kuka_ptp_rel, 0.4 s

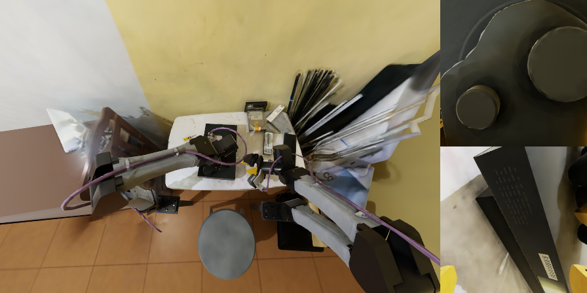R joints 17 67 20 -6 -47 -119, 194 -123 271, 17 82 -54, 37 45 81, 77. L joints -58 101 77 -55 -16 -55, 231 29 298, 33 -1 -94, -3 -100 0, 81. Camera 27 -24 874, 41 5 -91, 6 -100 -3

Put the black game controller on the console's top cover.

R: PTP_REL {A1 -0.06, A2 0.27, A3 0.16, A4 -0.16, A5 -0.14, A6 -0.10}
R: GRIP(75.8)
L: PTP_REL {A1 -0.01, A2 0.10, A3 0.20, A4 -0.17, A5 0.21, A6 -0.08}
L: GRIP(76.0)
